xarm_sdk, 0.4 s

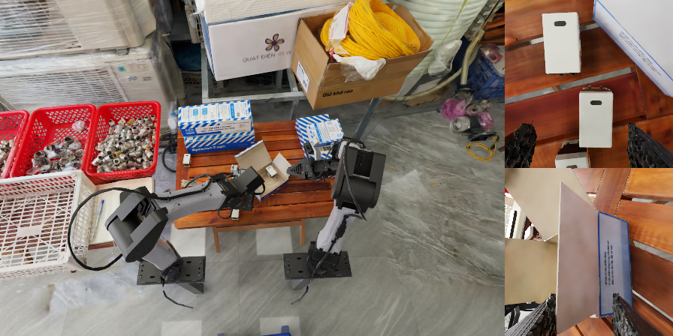R 308 -176 73, 18 85 -49, 32 -52 -79, 36. L 218 13 53, 35 -6 -94, -20 -98 -1, 61. Camera -166 -27 983, 48 -1 -88, -3 -100 -1
right.set_servo_cartesian([307.5, -175.7, 73.2, -121.9, -21.7, 0.9])
right.set_gripper_position(326)
left.set_servo_cartesian([217.7, 13.4, 52.5, -179.4, -20.7, -11.9])
left.set_gripper_position(554)

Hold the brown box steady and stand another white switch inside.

right.set_servo_cartesian([314.6, -181.9, 67.2, -121.2, -23.4, -0.6])
right.set_gripper_position(221)
left.set_servo_cartesian([220.6, 10.9, 36.7, -180.3, -21.4, -11.0])
left.set_gripper_position(544)
